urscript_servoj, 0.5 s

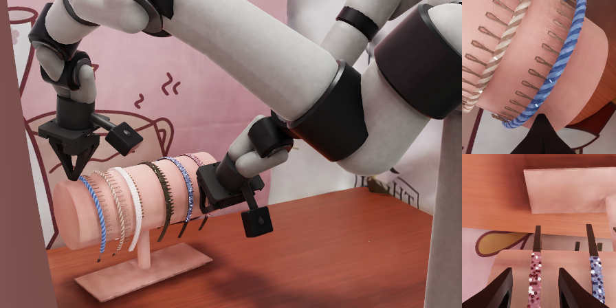R joints -86 -5 -118 -80 -32 24 -42, 471 69 132, 64 -2 -77, 3 100 -1, 32. L joints 48 156 54 -82 11 -41 -45, 550 286 214, 20 3 -98, -50 86 -8, 0. Camera -387 682 567, 76 -58 -31, -61 -80 0
servoj([-1.4989, -0.0867, -2.0545, -1.4032, -0.5563, 0.4177, -0.7314]) # right
rq_move(163) # right
servoj([0.8457, 2.7173, 0.9365, -1.4237, 0.1837, -0.7166, -0.7839]) # left
rq_move(255) # left

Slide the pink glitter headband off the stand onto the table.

servoj([-1.5032, -0.0777, -2.0489, -1.4055, -0.5601, 0.4044, -0.7278]) # right
rq_move(255) # right
servoj([0.8380, 2.7083, 0.9344, -1.4570, 0.1647, -0.6869, -0.7863]) # left
